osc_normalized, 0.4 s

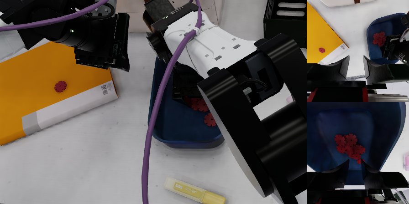R 342 -58 32, 20 2 -98, 1 -100 -2, 41. L 373 98 138, 42 -11 -90, -18 -98 4, 46. Camera 4 -194 689, 43 31 -85, 14 -95 -27

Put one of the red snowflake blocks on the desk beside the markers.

[-0.003, 0.001, -0.018, 0.004, -0.001, 0.003, 0.01, 0.000, 0.000, 0.000, 0.000, 0.000, 0.000, -0.13]
